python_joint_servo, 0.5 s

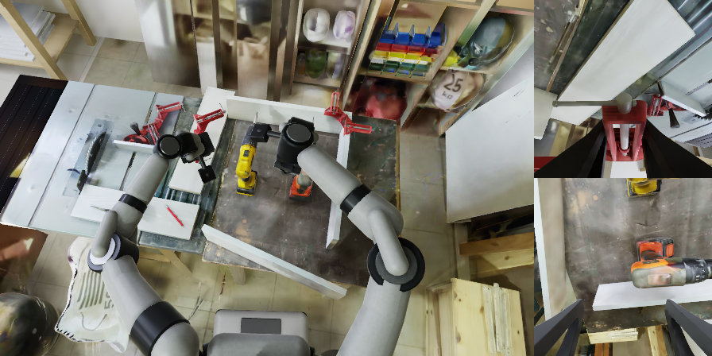R joints -106 26 -76 -77 30 58 -79, 482 -64 365, 2 7 -100, 96 -28 0, 71. L joints -60 39 -43 -77 -50 -37 -74, 595 226 199, 35 19 -92, -47 88 1, 29. Camera 43 -3 1172, 43 0 -90, 2 -100 2
right.servo_j([-1.853, 0.447, -1.330, -1.339, 0.530, 1.012, -1.381])
right.gripper.move(0.071)
left.servo_j([-1.044, 0.676, -0.749, -1.350, -0.877, -0.652, -1.284])
left.gripper.move(0.029)

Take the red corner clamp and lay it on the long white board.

right.servo_j([-1.855, 0.446, -1.332, -1.337, 0.533, 1.010, -1.379])
right.gripper.move(0.072)
left.servo_j([-0.946, 0.565, -0.708, -1.162, -1.022, -0.626, -1.194])
left.gripper.move(0.000)
